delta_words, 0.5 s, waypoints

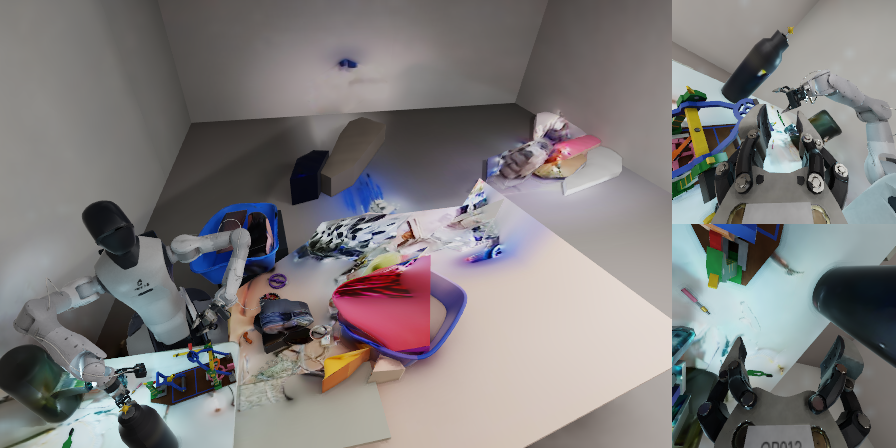R -851 1444 631, 29 95 -12, 62 -28 -73, 108. L -633 1327 893, -29 -17 -94, -56 -76 31, 35. Camera 1658, 0 62 78, 100 0 0

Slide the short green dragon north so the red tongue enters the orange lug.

R left 22 down 106 away 7 tipaway 18 cw 33 tipleft 5 open 2 L right 0 tipaway 0 open 1
